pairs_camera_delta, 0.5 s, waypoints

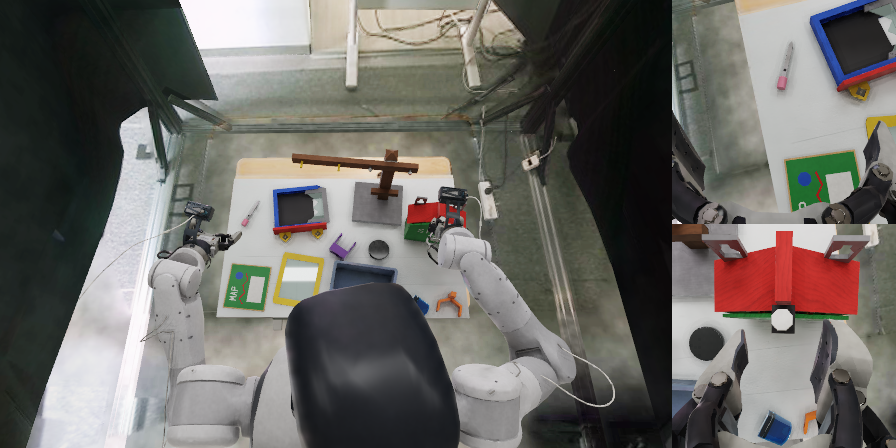R 303 -3 1095, 9 -30 95, 99 13 -5, 49. L -332 8 1116, 19 -50 85, 97 21 -9, 126. Camera 1239, -1 -39 -92

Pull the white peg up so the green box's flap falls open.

R: position x=+1 y=-5 z=+26 rotation rx=-0.1 ry=+0.6 rz=-0.3 grip=-10
